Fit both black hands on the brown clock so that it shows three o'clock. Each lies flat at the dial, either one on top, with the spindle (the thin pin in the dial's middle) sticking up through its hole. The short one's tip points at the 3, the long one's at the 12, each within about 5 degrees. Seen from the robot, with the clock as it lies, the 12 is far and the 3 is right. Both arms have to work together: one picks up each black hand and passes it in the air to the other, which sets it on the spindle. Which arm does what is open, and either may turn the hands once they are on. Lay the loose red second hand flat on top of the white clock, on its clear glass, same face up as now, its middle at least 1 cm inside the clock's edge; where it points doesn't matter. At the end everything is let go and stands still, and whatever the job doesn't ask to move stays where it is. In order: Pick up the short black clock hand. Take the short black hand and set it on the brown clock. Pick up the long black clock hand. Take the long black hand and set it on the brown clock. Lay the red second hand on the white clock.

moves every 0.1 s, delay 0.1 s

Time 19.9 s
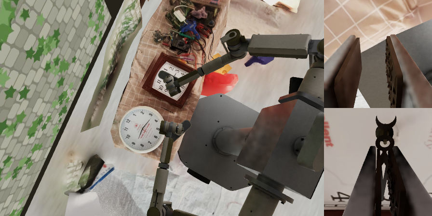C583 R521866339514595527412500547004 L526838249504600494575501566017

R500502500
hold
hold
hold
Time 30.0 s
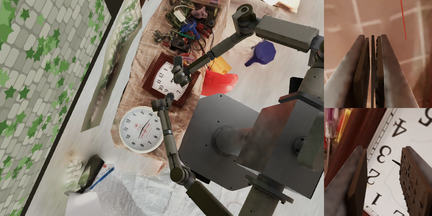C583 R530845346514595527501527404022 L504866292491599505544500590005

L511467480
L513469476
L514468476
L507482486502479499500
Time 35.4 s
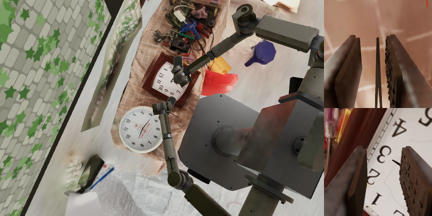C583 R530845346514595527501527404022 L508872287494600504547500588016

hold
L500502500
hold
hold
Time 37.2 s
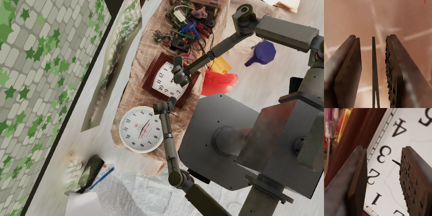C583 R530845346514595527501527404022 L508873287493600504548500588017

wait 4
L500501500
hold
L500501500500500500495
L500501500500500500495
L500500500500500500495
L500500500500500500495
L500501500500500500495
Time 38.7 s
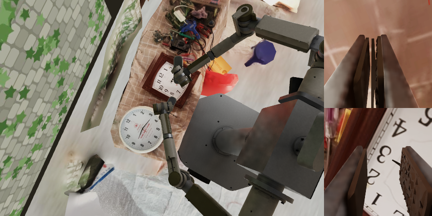C583 R530845346514595527501527404022 L508873287493600504548500588004

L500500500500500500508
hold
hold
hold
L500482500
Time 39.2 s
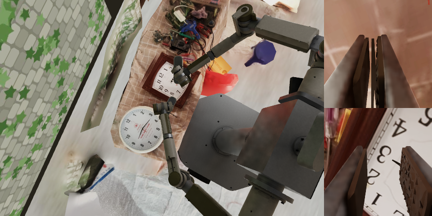C583 R530845346514595527501527404022 L508873287493600504548500588005

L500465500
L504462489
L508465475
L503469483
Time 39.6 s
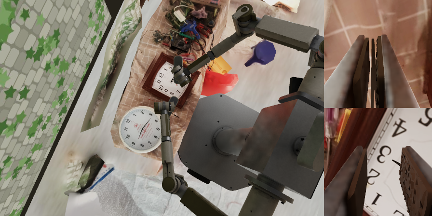C583 R530845346514595527501527404022 L512858282494600504548499588005

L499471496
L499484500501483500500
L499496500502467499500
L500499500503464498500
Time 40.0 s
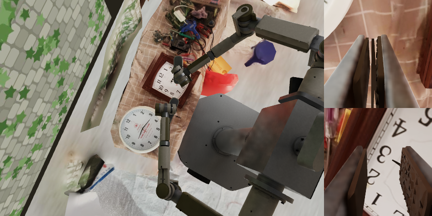C583 R530845346514595527501527404022 L511851281493600504524498597005

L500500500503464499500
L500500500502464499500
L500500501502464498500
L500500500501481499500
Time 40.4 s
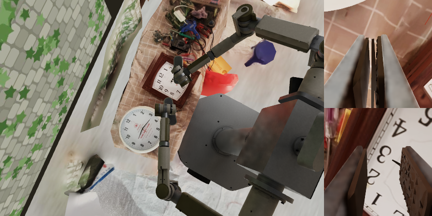C583 R530845346514595527501527404022 L511851280494600504466494594005

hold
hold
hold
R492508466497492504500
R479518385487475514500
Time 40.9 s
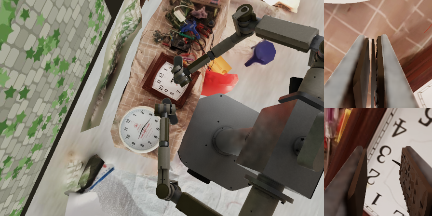C583 R528846342510596527504526404022 L511851280494600504463494593005

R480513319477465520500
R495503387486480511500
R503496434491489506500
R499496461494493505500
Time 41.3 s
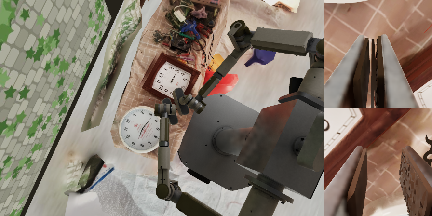C583 R523848290484599502534508406022 L511851280494600504463494593005

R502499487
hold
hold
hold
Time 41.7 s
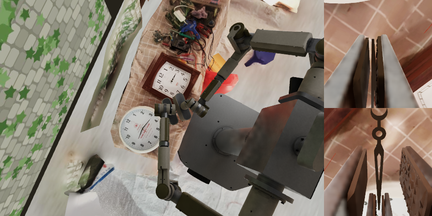C583 R524848284483599499536505407022 L511851280494600504463494593005

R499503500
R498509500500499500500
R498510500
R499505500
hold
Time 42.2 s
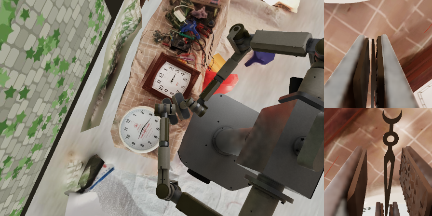C583 R523851286484599500536506407022 L511851280494600504463494593005

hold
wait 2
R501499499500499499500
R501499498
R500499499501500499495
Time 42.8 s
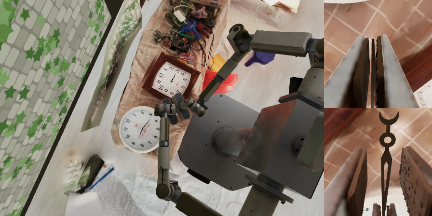C583 R524851285484599499537505407022 L511851280494600504463494593005

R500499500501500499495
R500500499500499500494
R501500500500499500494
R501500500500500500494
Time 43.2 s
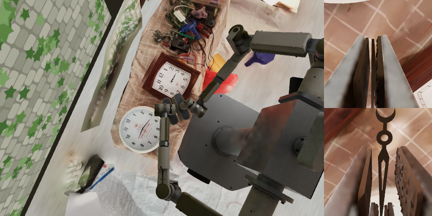C583 R523851285485599500538506408014 L511851280494600504463494593005

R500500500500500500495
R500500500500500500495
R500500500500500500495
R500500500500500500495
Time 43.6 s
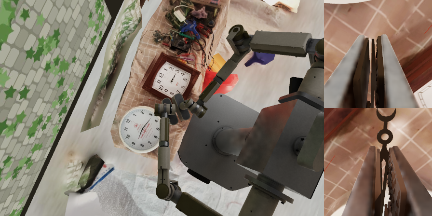C583 R523851285484599500537506407004 L511851280494600503463494593005

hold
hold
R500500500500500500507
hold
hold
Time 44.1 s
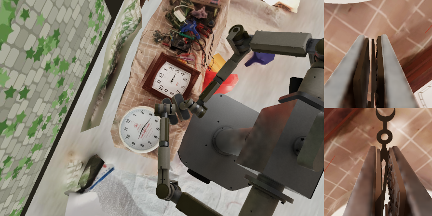C583 R523851285484599500538506408005 L511851280494600503463494593005

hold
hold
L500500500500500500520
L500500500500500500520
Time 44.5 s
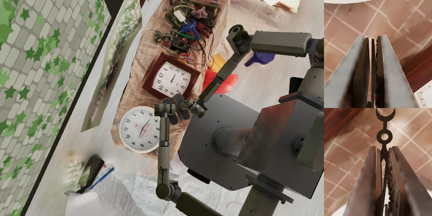C583 R523851285484599500538506408004 L511851280494600503463494593019

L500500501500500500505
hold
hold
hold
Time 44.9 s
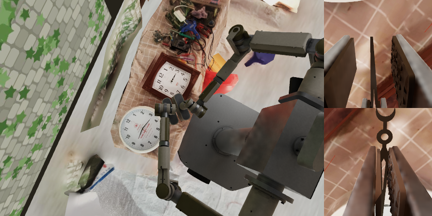C583 R523851285484599500538506408004 L511851280494600503463494593024

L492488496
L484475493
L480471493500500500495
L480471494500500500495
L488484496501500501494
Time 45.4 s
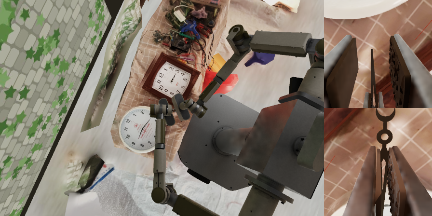C583 R523851285484599500538506408004 L505841278494600504463494593021

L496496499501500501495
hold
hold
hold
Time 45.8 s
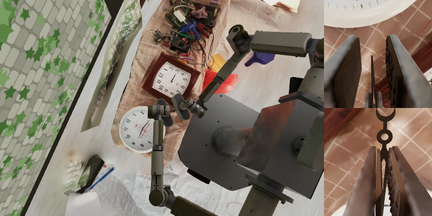C583 R523851285484599500538506408004 L503838277493600504464494593017

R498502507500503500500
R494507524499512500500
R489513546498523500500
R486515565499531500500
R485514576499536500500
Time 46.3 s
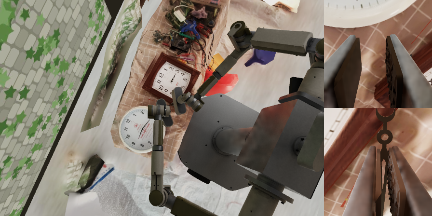C583 R519856302485599503507504400004 L503838277493600504464494593017

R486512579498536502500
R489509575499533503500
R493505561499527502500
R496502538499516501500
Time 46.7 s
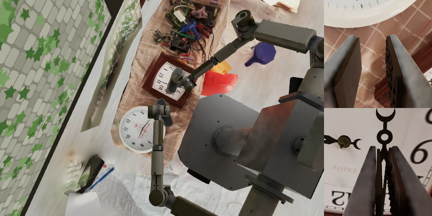C583 R514860332485599507458501409004 L503838277493600504464494593017

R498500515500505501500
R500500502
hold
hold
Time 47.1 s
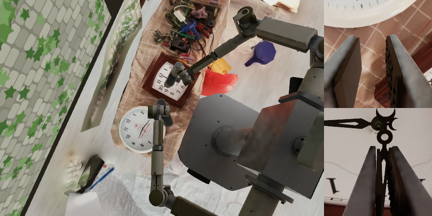C583 R513860336485598508454500411004 L503838277493600504464494593017

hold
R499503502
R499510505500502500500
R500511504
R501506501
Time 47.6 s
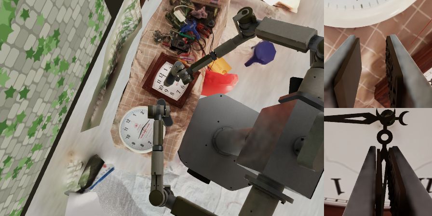C583 R513862338484598509452500412004 L503838277493600504464494593017

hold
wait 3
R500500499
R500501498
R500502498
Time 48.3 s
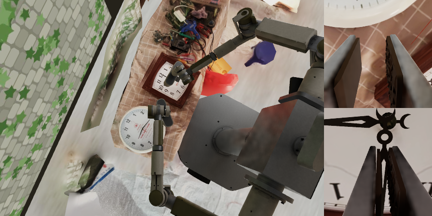C583 R513863338485598509452500412004 L503838277493600504464494593017

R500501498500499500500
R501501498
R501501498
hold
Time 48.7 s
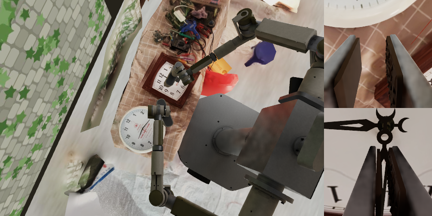C583 R513864338485598509452500412004 L503838277493600504464494593017

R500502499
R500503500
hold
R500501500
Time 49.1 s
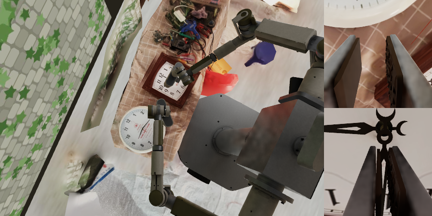C583 R513864337485598508452500412004 L503838277493600504464494593017

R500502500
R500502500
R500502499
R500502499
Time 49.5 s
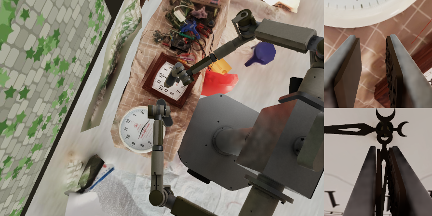C583 R513865337484598508452500412004 L503838277493600504464494593017

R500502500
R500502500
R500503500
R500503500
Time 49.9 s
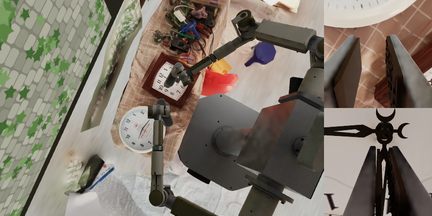C583 R513866337484598508452500412004 L503838277493600504464494593017

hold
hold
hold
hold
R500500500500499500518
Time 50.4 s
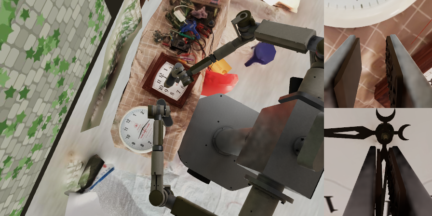C583 R513867337485598508452500412004 L503838277493600504464494593017

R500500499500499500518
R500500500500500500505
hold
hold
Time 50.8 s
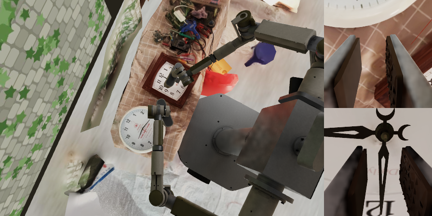C583 R513867337484598508453500412022 L503838277493600504464494593017

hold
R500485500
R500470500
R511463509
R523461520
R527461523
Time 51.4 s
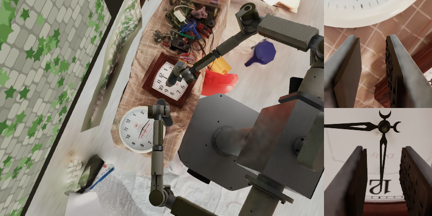C583 R519852339484598508454500411022 L503838277493600504464494593017

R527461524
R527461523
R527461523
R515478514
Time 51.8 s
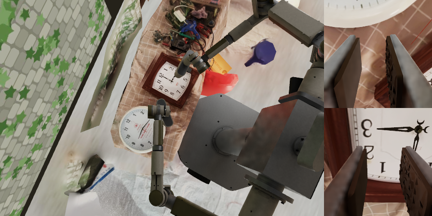C583 R531836348484598507454500411022 L503838277493600504464494593017

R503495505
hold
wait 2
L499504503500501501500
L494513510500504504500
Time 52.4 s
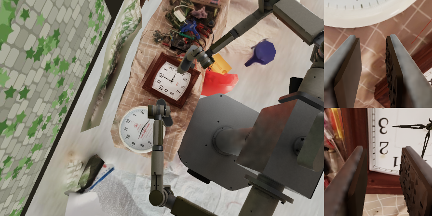C583 R531834351484598509454500411022 L503839277493600504464494593017

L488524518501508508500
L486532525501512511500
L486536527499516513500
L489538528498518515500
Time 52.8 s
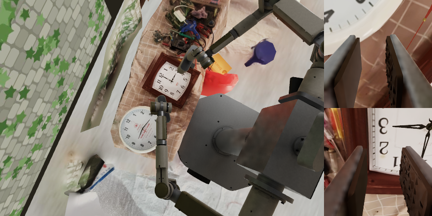C583 R531834351484598509454500411022 L495852287477597507483489598017

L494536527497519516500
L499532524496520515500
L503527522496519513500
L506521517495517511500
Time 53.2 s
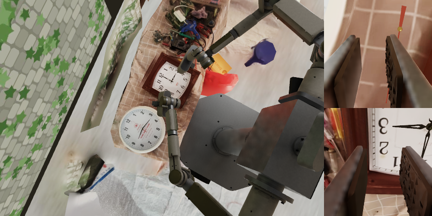C583 R531834351484598509454500411022 L492864297459591511511493599017

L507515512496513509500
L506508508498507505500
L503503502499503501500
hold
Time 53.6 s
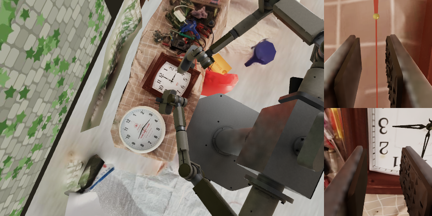C583 R531834351484598509454500411022 L494870301452587514527499596017

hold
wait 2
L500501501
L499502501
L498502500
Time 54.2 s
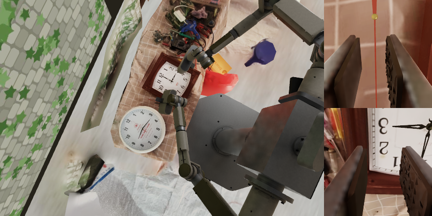C583 R531834351484598509454500411022 L494870301452587514528500596017

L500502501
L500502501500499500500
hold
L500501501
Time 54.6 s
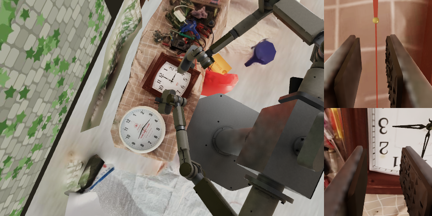C583 R531834351484598509454500411022 L493871302452586514527500596017

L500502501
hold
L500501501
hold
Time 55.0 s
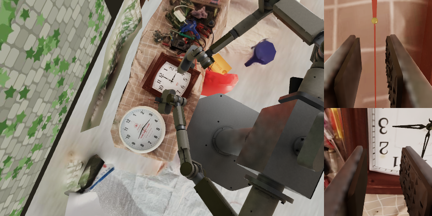C583 R531834351484598509454500411022 L493871302452586514527500596017

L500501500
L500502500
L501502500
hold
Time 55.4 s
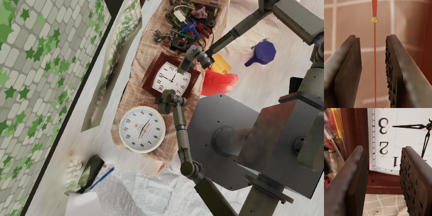C583 R531834351484598509454500411022 L493872302452587514527500596017

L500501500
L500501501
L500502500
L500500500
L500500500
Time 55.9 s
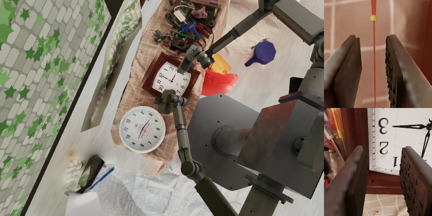C583 R531834351484598509454500411022 L493872302452586514528500596017

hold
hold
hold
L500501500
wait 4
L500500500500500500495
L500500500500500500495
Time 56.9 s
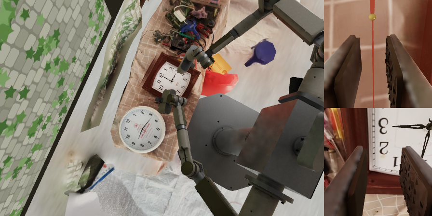C583 R531834351484598509454500411022 L493872302452586514528500596016

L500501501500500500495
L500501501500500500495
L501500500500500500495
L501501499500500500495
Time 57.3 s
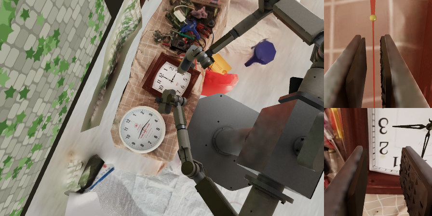C583 R531834351484598509454500411022 L493872302451586514528500596006

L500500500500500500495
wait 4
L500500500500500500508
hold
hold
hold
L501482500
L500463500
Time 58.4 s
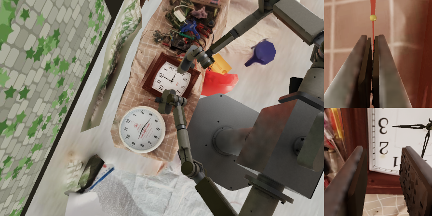C583 R531834351484598509454500411022 L495869302452587514528500596001

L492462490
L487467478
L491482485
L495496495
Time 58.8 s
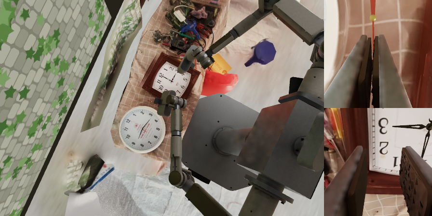C583 R531834351484598509454500411022 L490856295451586513527501596001

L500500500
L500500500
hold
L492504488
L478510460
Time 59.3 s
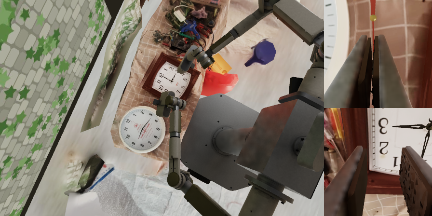C583 R531834351484598509454500411022 L490856295452587515528499596001

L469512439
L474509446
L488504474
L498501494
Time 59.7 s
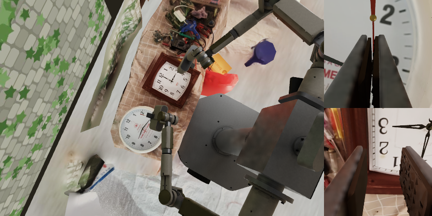C583 R531834351484598509454500411022 L480860275451586513527500596001

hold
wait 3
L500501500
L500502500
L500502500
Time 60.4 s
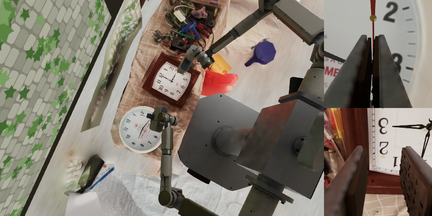C583 R531834351484598509454500411022 L481860275452587514528500596001

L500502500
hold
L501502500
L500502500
